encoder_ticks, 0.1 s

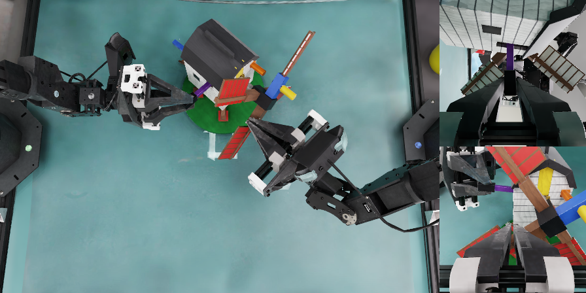R joints 24 11 41 -100 67 142, 11 -54 162, 68 72 -17, 73 -69 0, 0. L joints 16 9 61 18 -75 -105, 52 58 159, -2 -100 4, 16 3 99, 12. Camera -165 -11 786, 22 2 -98, 1 -100 -2
2322,2178,2519,906,2814,3659,0,2233,2155,2743,2251,1198,849,12

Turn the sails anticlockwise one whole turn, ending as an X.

2322,2172,2519,908,2812,3652,0,2222,2192,2740,2230,1147,886,0
